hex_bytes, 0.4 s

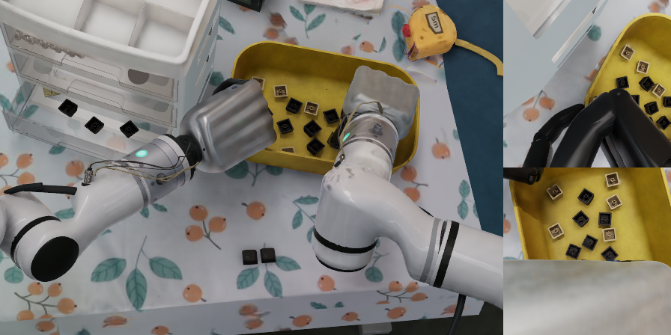R 207 821 438, -38 92 12, 36 2 93, 29, tips -11 97 114, -27 123 138, -27 80 81, -39 88 64, -56 85 55. L 65 819 430, 4 92 38, 92 -19 35, 2, tips 2 100 106, 23 107 136, 24 80 83, 37 88 66, 53 88 56. Camera 866, 10 90 41, 99 -11 0

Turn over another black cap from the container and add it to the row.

7A28058E67B2768892A6C7FC7FA80C800800800800800800800800800800800800800800800800800800FFF800800800800800800800800800800800800800800800
